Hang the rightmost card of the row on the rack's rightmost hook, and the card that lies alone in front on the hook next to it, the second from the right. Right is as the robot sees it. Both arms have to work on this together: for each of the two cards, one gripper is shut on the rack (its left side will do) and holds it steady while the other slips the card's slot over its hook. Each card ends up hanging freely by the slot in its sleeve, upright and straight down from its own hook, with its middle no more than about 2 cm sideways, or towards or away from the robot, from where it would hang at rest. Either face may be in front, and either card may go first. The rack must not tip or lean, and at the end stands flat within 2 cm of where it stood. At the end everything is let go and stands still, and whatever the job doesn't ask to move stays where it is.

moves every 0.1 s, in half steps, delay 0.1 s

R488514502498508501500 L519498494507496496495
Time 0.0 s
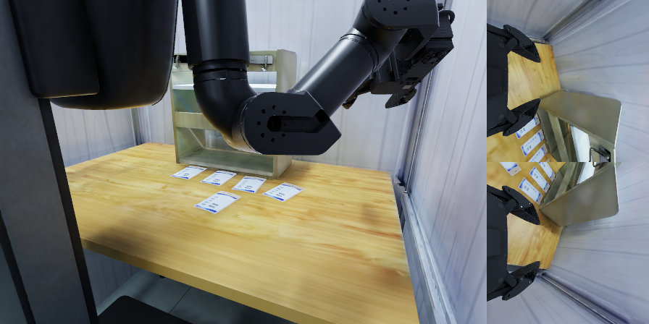C518 R578523425504557582600497498093e504518347 L400525502552558563576501435092e359516390

R478528503495516504500 L538496487512492492495
R458542506491524505500e445504476 L564498472516488486488
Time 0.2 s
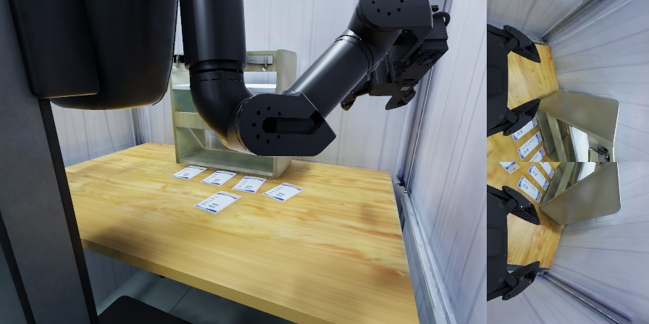C518 R577525425507558581600498493093e501519346 L402525502551555566578503437091e363516386

R451548506491530505500e435502469 L576496468522486484490e500456384
R439554508489528506495 L579502458519488483485
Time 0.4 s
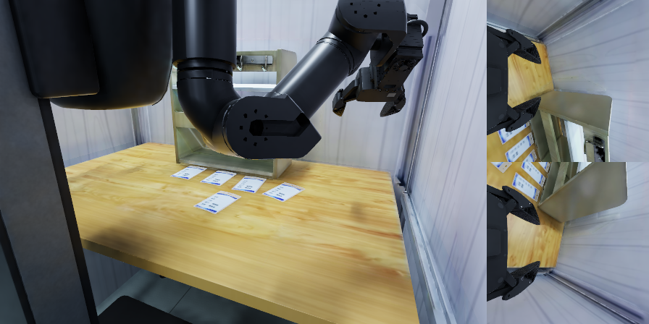C518 R574529425515561578598499482093e495519345 L409523501550545573581504442085e366514377

R444556509489528506495 L574506458518488485489
R443552511491528505495e466490455 L583508459519488481485e479450433
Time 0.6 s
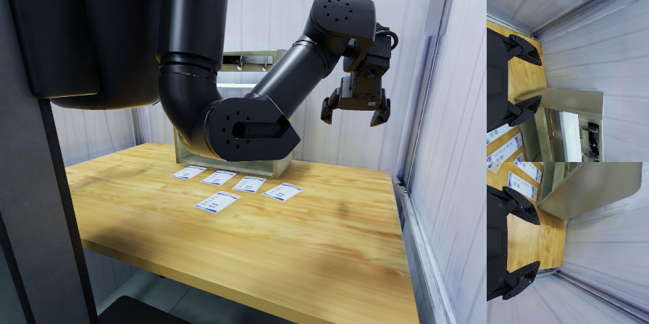C518 R570535426523564573595500470091e489519342 L416521498548536580585505447077e364508366

R441554507490528508500 L587510458519488481489e485462456
R439554506490528508500 L575514460514490487487
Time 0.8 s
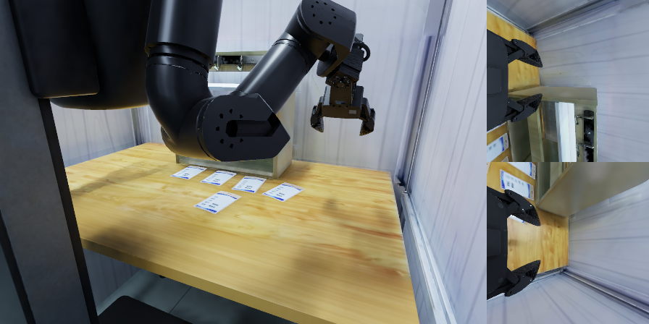C518 R565541426531567568591500458088e486518338 L423520495545525586588503453068e363504360

R442552509491528505500 L569510466513494487492
R442558503489530506500 L547506478509496490492e484502510
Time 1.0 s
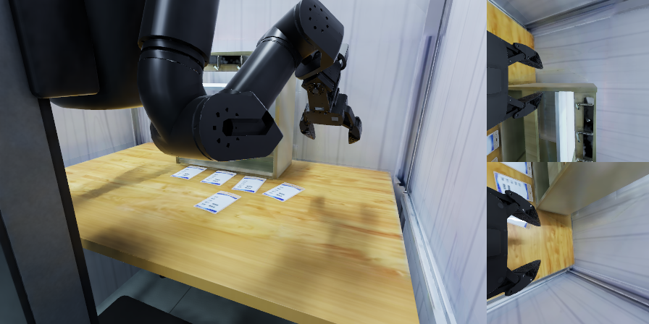C518 R560546427536570562586501449087e484517335 L430521492543517589590502456061e363502358

R437564502488534508500 L533508485504496492495e468506524
R429576501481528513500 L520502491
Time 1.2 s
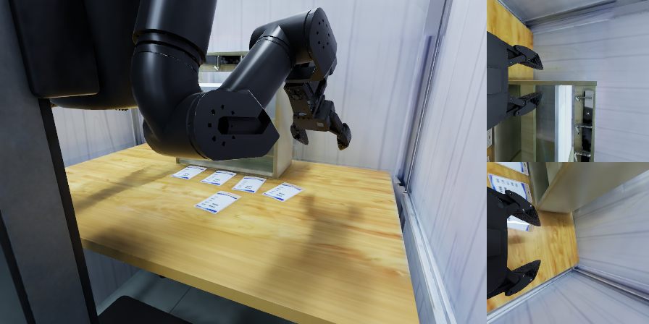C518 R555551428541571557581500442087e483516333 L434521490541513590591500459057e362502358

R418592501477522519500 L511502496
R411596505474510524500 Le463504527
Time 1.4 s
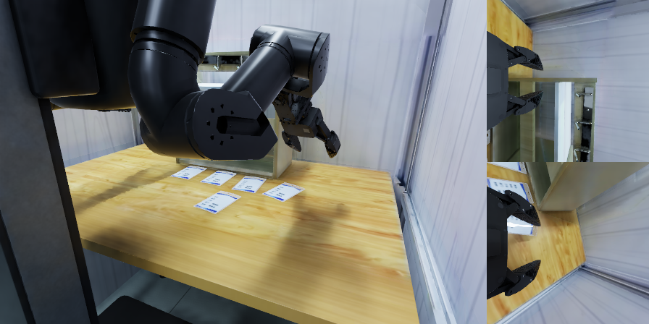C518 R550557428543576549576500435087e482516333 L436521489541512590591500459055e359503360

R415590510475502525500 Le450504538
R438568511481500519500 L506500498
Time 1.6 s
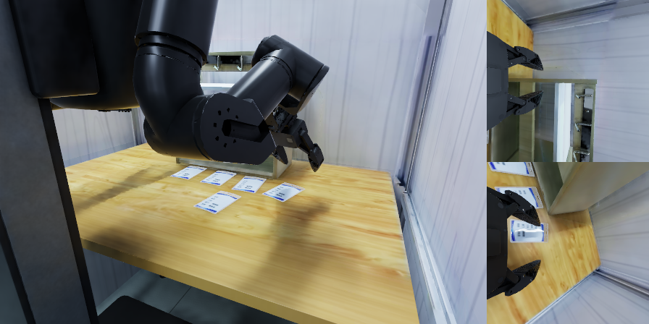C518 R540567428537584540574500432087e483517336 L435521490540512591591499459055e357503362

R451556510486498513500 L506500498
R464540506489498510500 L500502500e459500535
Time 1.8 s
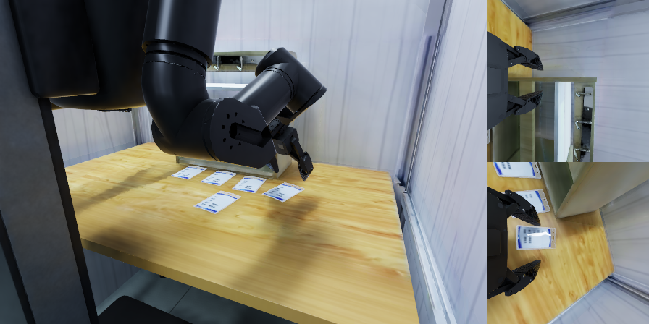C518 R535574429532588534574500432087e484518339 L436521489541512590591500458055e354503364

R470528506492500509500 Le447500548
R489514504
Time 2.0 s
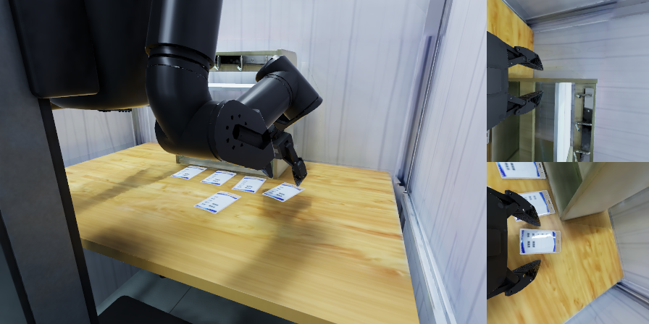C518 R531578429529591531574500433087e485519341 L436522490541512590591499459055e352503366

R494506502e509500497
Re509500495
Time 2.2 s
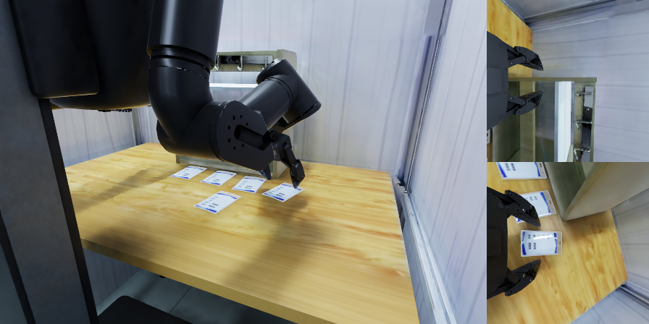C518 R530579429528591530574500432087e485519342 L436521489542512590591500458055e350503368

hold
hold
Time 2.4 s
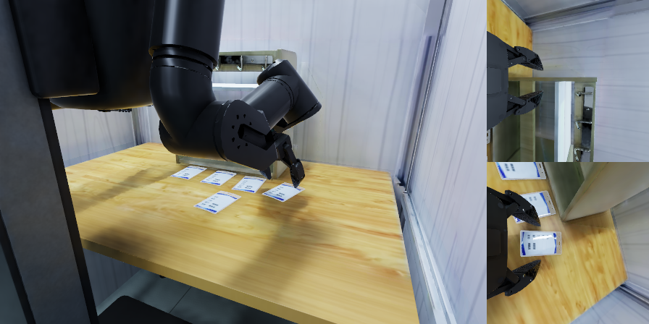C518 R530579429528591530574500432087e486519341 L436521489542512590591500458055e350503369

hold
hold
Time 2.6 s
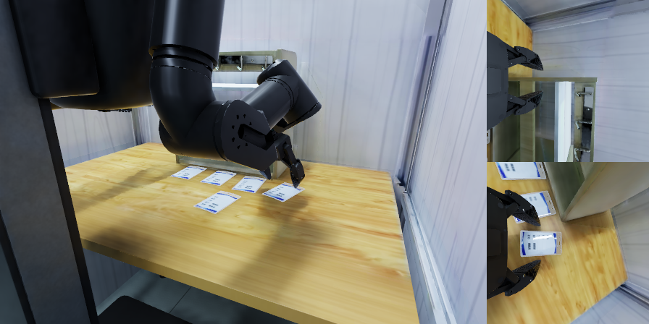C518 R530579429528591530574500432087e486519341 L436521489541512590591500458055e349503369

hold
hold
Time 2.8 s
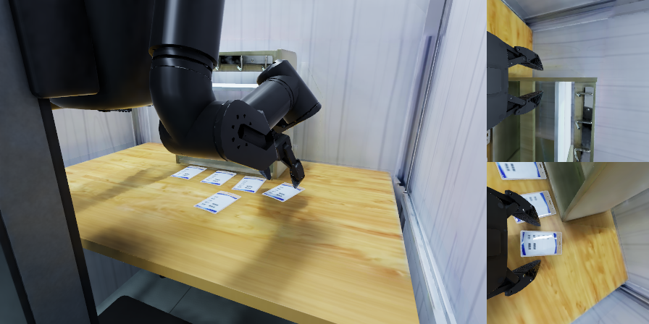C518 R530579429527591530574500432087e486519341 L436521489541512590591500458055e349503370

hold
R500504500
R500506500
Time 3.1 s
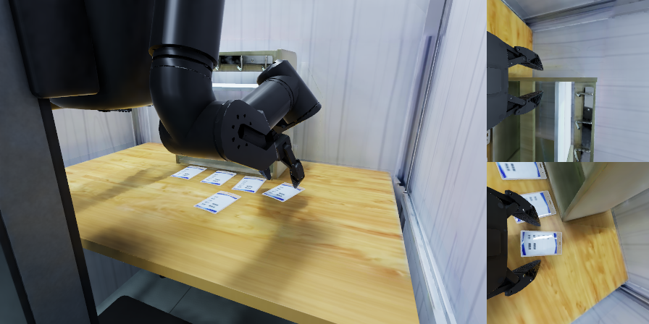C518 R530579429527591530574500432087e486519341 L436521489541512590591500458055e349503370

R499510498e530494477
R499510498e538492470
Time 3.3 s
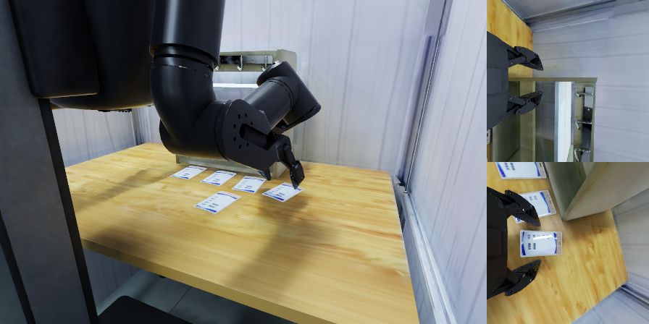C518 R530580430528591530573500432087e487519340 L436521489541512590591500458055e349503370

R499514492497496499500
R496510495
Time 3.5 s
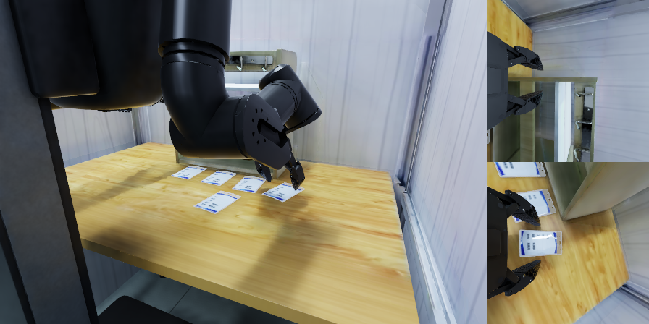C518 R530581429528591530574500432087e491518337 L436521489541512590591500458055e349503370

R499510496
R499510498e535490478
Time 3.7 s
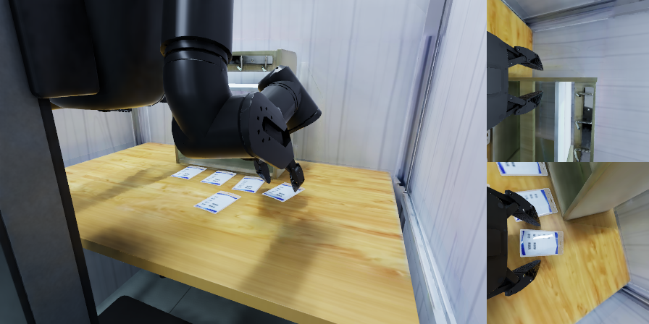C518 R530582429528591530574500433087e492517336 L436521489541512590591500458055e349503370

R499510498e544488474
R500512494
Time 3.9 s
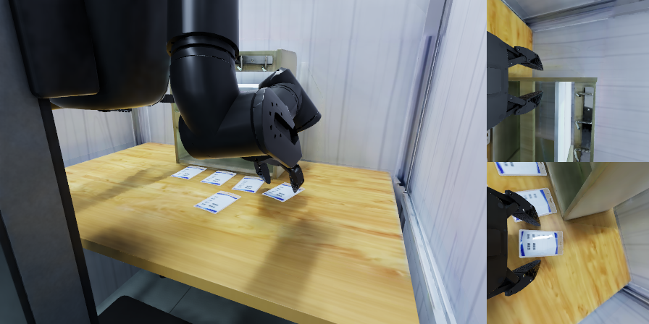C518 R530582429528591530574500433087e495517334 L436521489541512590591500458055e349503370

R497510497
R500508500
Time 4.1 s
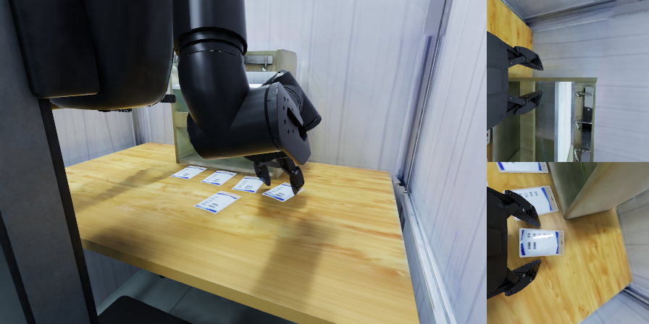C518 R530584428528591530574500433087e498516333 L436521489541512590591500458055e349503370

R500506500e530490488
R500504500e535490486
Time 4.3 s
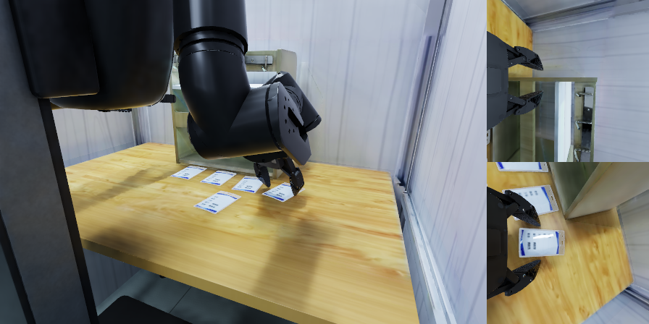C518 R530584429527591530574500433087e499516332 L436521489541512590591500458055e349503370

R499506496
R497506499
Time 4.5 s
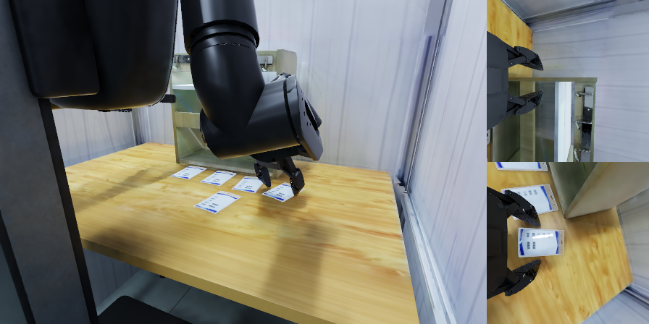C518 R530585428528591530574500433087e502515331 L436521489541512590591500458055e349503370

R500504500
R500504500e517494494
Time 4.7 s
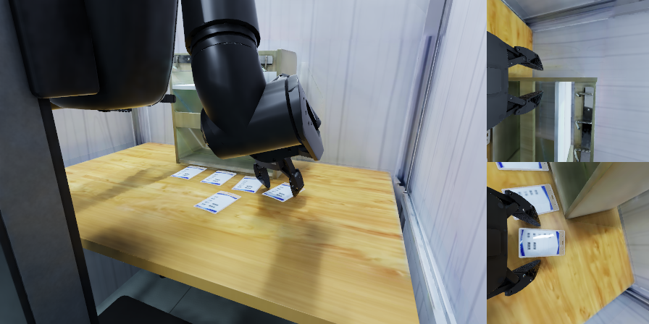C518 R530585428527591530574500433087e502514331 L436521489541512590591500458055e349503370

Re521492493
R499504498
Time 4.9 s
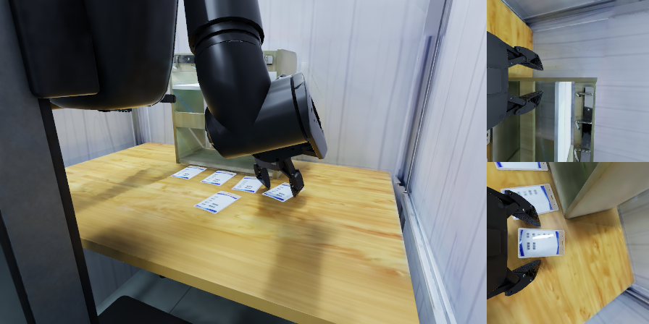C518 R530585429528591530574500433087e504514331 L436521489541512590591500458055e349503370

R500504500
hold
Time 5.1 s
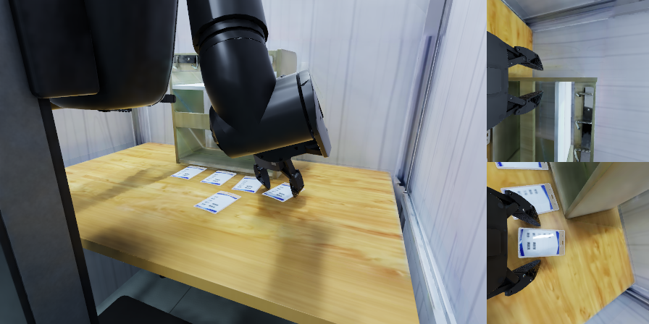C518 R530586429528591530574500433087e505514330 L436521489541512590591500458055e349503370

R500500500
hold
R500500500500500500495
R500500500500500500495
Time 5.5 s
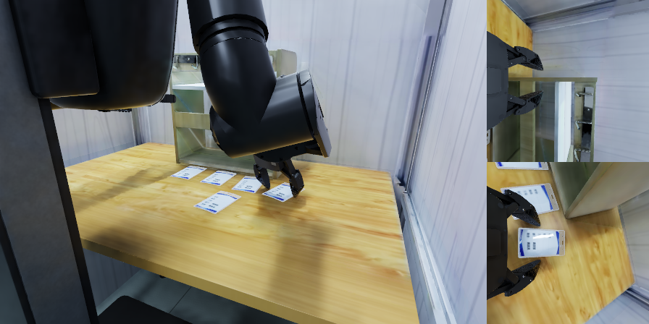C518 R530586429528591530574500433088e505514330 L436521489541512590591500458055e349503370

R500500500500500500491 L503504516501500502495
R500498500500500500492 L507508533501500502495
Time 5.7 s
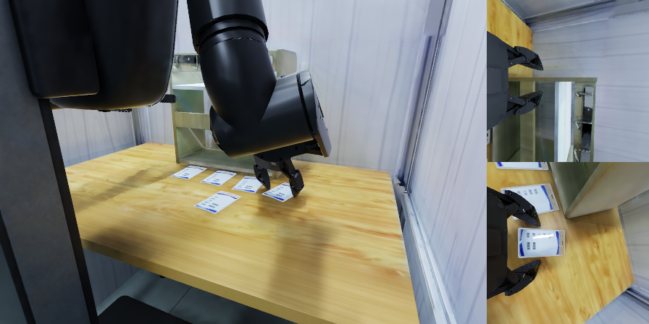C518 R530585429528591530574500433087e505514330 L436522490541512590591500458055e349504370

R500498500500500500489 L512506542503500501487e502526550
R499498498500500500491 L515504544502500499490e500526555
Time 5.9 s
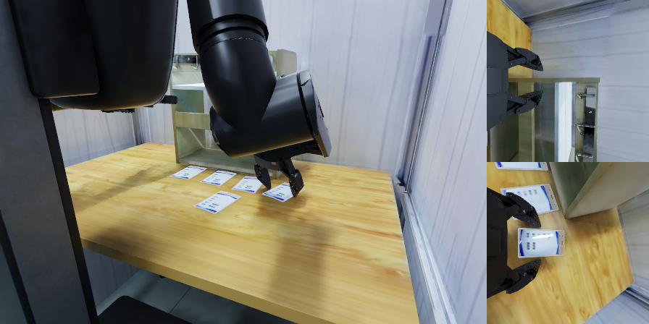C518 R530585429528591530574500433083e505514330 L437523493541512590591500459050e350506374

R497500499500500500460 L515502533500502500488
R497500497500500500460e513496495 L510502524500500500493
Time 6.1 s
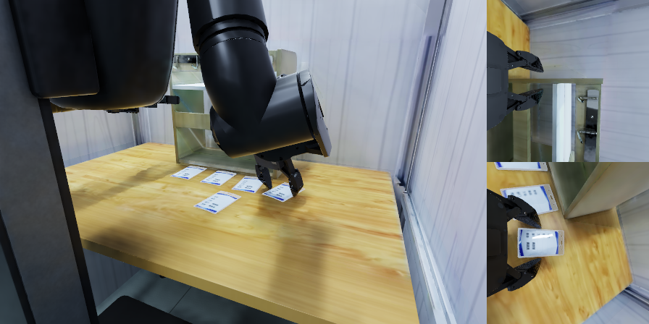C518 R530584429528591531574500433077e505514330 L439523497541512590591500458043e350508378

R496504495499500503460e513494495 L507500514500500500494
R496506495498498501460 L506502511e493504523
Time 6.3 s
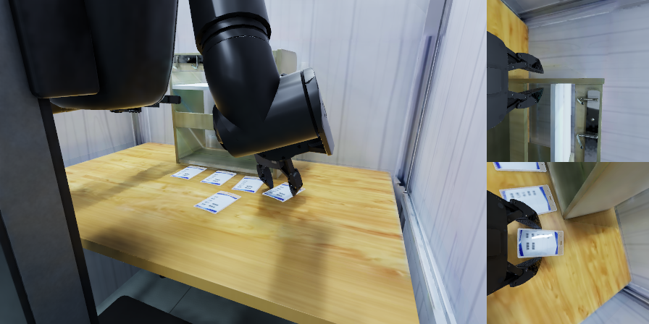C518 R530584429528591531574500433073e506513330 L440523500541512590591500458038e350510381

R496506495498498501460 L502500506500500500493e490502520
R496506495498500501460 L503500501503500501494
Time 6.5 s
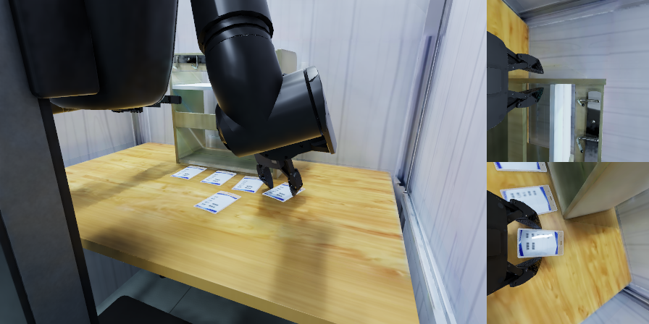C518 R530584429528591531574500433073e507513330 L440523500541512590591500458036e350510382

R496506495
R496506495
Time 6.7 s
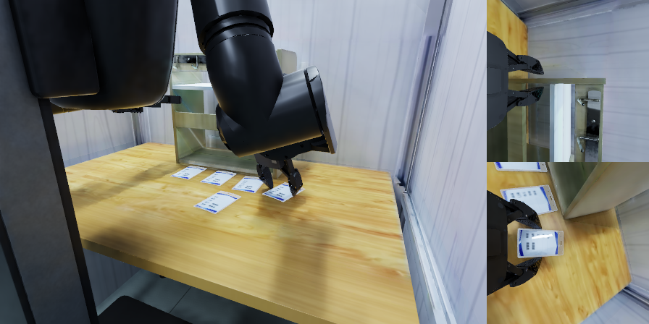C518 R530584429528591531574500433073e507513330 L440523500541512590591500458032e350510383

R496506495
R496506495
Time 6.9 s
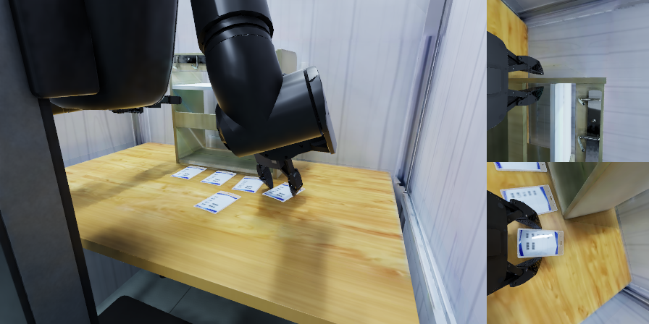C518 R530584429528591531574500433073e507513330 L440524500541512590591501458031e350510383

R496506495
R496484493502500499490 L498498501500500500494
R492462490507500496490 L500498500500500500494
R489436499517494488490 L500500500500500500492
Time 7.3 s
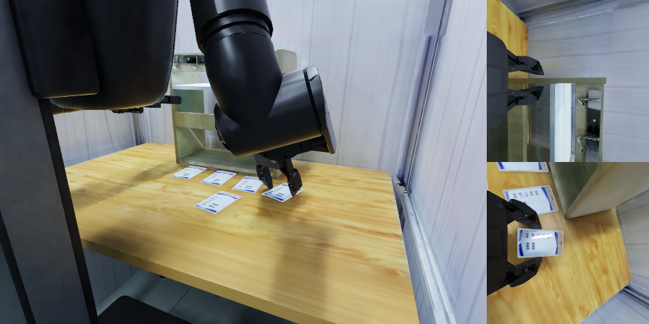C518 R530583428529590532574500433073e506512328 L440523500541512590591501458028e350510383

R485424505523490481490 L500500500500500500494
R475426507525486481490 L500500500500500500493e489498512
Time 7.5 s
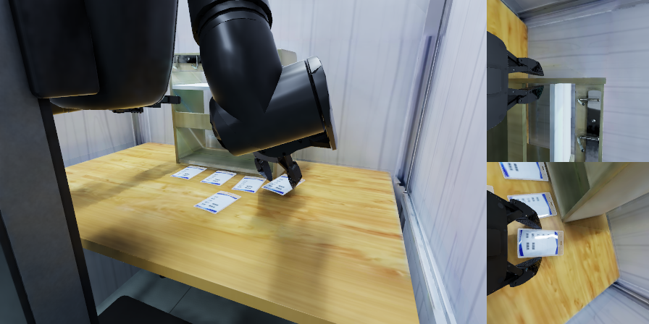C518 R529576429533586539575500434073e506510323 L440523501541512590591501458024e350510383

R467432509526484483490 Le487498513
R469434508526484483490 L502500499500502500479
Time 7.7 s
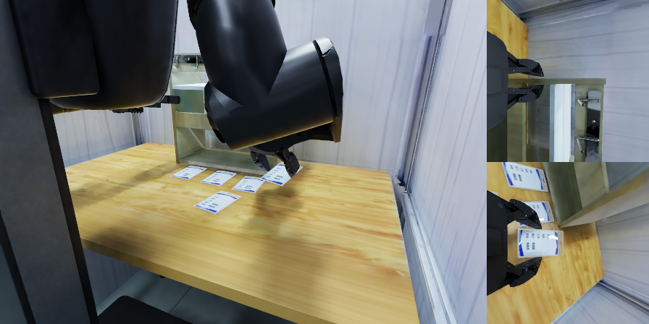C518 R528568430537579548579501438073e506506316 L440523501541512590591500459020e349510384

R467434509526484483490 L500502500498500501481
R467434507526484483490e495456449 L500500500500500500488
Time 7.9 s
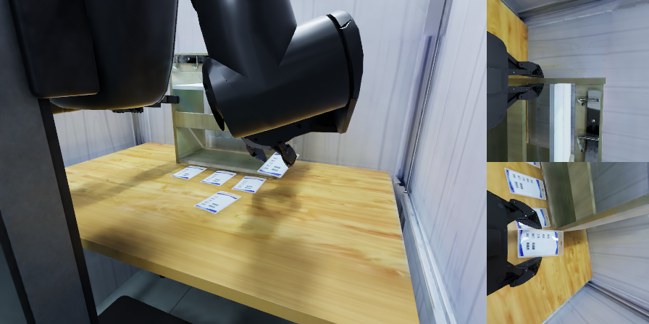C518 R525561431540571558582501443073e506502310 L440523501541512590591500458013e349510384

R467434507526484485490e495458453 L500500500500500500488
R468434507525486485490 L500502500500500500488
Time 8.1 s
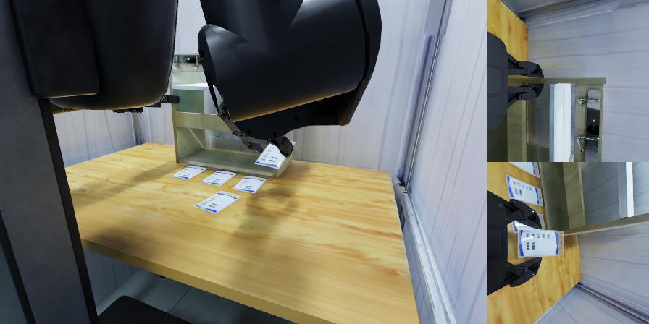C518 R523554433541562567585501447073e506497306 L440523501541512590591500458013e349510385

R469432508524486483490
R470430510528490484490
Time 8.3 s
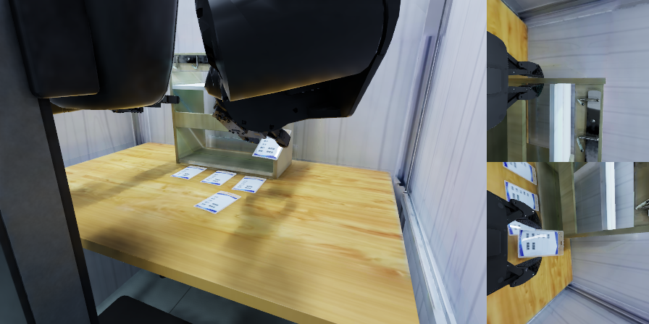C518 R520546434541552575588500452073e506493302 L440523501541512590591500458013e348510385

R472430510532492487490
R471434508530492488490
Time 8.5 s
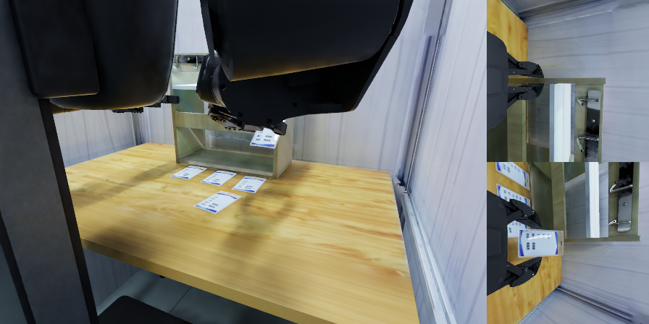C518 R518538435542540582589500454073e507490300 L440523501541512590591500458013e348510385

R473432507527494487490e481490487
R474428509530494488490e476496491
